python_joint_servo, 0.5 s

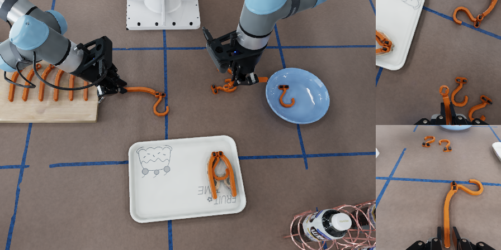R joints 29 -70 85 -27 118 -9, 362 -137 23, -2 57 -82, 100 3 -1, 23. L joints -33 -118 -107 -87 -112 3, 403 194 109, 0 0 -100, -94 -35 0, 11. Camera 857 -12 814, -41 8 -91, 7 100 6
right.servo_j([0.503, -1.229, 1.487, -0.465, 2.057, -0.154])
right.gripper.move(0.023)
left.servo_j([-0.573, -2.064, -1.869, -1.513, -1.952, 0.053])
left.gripper.move(0.011)

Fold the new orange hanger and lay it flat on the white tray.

right.servo_j([0.501, -1.224, 1.473, -0.453, 2.053, -0.157])
right.gripper.move(0.024)
left.servo_j([-0.400, -2.377, -1.570, -1.537, -1.833, -0.082])
left.gripper.move(0.000)
